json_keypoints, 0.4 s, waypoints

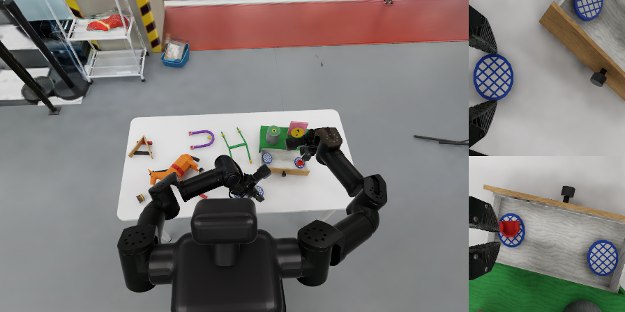R 534 -377 89, 14 3 -99, 98 13 14, 14. L 381 -147 17, 21 -36 -91, -86 -51 0, 62. Camera -96 -15 1280, 47 -2 -88, -3 -100 0
{"right": {"points": [517.6, -380.2, 207.7, 517.4, -379.4, 86.5, 550.7, -375.0, 91.3]}, "left": {"points": [355.5, -104.5, 125.7, 345.8, -168.0, 16.4, 416.4, -126.3, 16.6]}}

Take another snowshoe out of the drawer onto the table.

{"right": {"points": [520.0, -378.8, 183.4, 520.2, -377.9, 62.3, 552.1, -373.6, 66.7]}, "left": {"points": [355.3, -105.4, 125.4, 340.0, -171.4, 15.5, 421.7, -123.1, 16.1]}}
